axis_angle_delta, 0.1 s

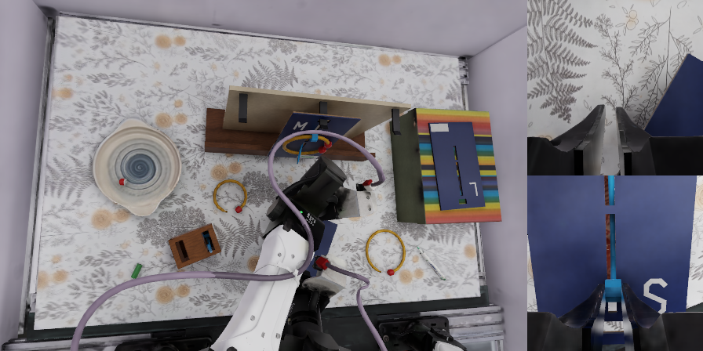R 162 34 83, 52 -24 -82, -39 -92 2, 12. L 332 -34 64, 6 -70 -71, -99 -12 3, 9. Camera 315 218 702, 12 -19 -97, -1 -98 19

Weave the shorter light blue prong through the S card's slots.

right position: 0.9 0.3 0.0; rotation: -0.25 -0.96 -0.09 7.2; gripper: 0.0
left position: 0.2 -0.3 0.3; rotation: -0.17 -0.92 -0.35 1.7; gripper: 1.0
